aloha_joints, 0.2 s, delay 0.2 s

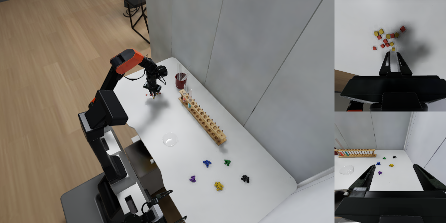R joints 1 2 -1 -2 -5 0, 133 -327 218, 100 -1 -7, -1 -100 6, 97. L joints 2 125 -79 39 -1 -33, 359 346 35, 0 0 -100, 59 -81 0, 17. Camera 42 -425 1025, 27 50 -82, 87 -49 -1
[0.027, 2.185, -1.376, 0.688, -0.015, -0.568, 0.17, 0.015, 0.039, -0.012, -0.037, -0.087, -0.005, 0.99]

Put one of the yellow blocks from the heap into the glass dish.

[0.025, 2.196, -1.351, 0.652, -0.017, -0.565, 0.17, 0.015, 0.039, -0.012, -0.037, -0.087, -0.005, 0.99]
